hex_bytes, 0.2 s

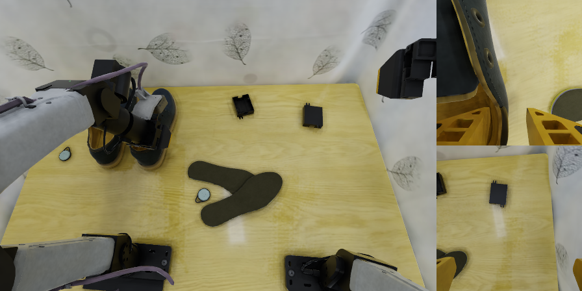R 291 257 208, 4 88 47, 100 0 -8, 94. L -171 494 239, 30 94 15, 93 -25 -26, 27. Camera 562, -4 91 41, 100 4 0

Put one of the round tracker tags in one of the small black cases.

8008008008008008000008267D36118067EB7F5B39
